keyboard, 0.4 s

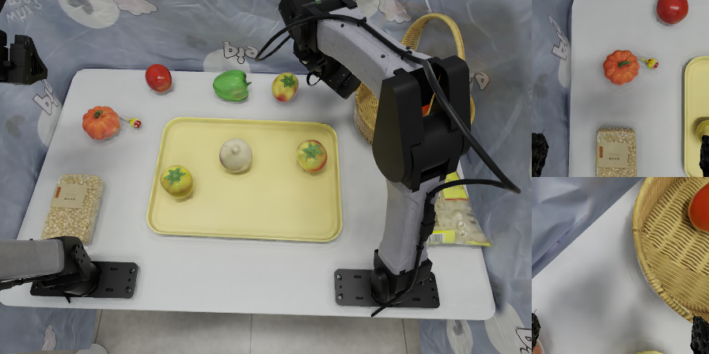R 164 581 524, 47 80 38, 64 -1 -76, 94. L -395 409 375, 0 89 46, 100 2 -4, 94. Camera 724, 0 90 43, 100 0 0

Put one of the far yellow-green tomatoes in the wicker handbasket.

R> a53 f7 w13 k2 q4 j3
